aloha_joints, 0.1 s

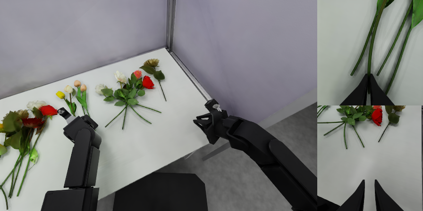R joints 5 32 25 -113 -27 14 43, 433 -116 131, 53 56 -64, 72 -69 0, 16. L joints -5 -3 5 95 3 48 -65, 421 345 21, 27 35 -90, 79 -61 0, 4. Torso joints 32. Base. Camera 220 26 607, 50 1 -87, 3 -100 1
[-0.087, -0.053, 0.087, 1.666, 0.044, 0.836, -1.134, 0.04, 0.087, 0.562, 0.440, -1.972, -0.477, 0.239, 0.744, 0.16, 0.032, 0.000, 0.000, 0.000]

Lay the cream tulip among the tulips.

[-0.087, -0.053, 0.087, 1.666, 0.044, 0.836, -1.134, 0.00, 0.087, 0.562, 0.440, -1.972, -0.477, 0.239, 0.744, 0.16, 0.032, 0.000, 0.000, 0.000]
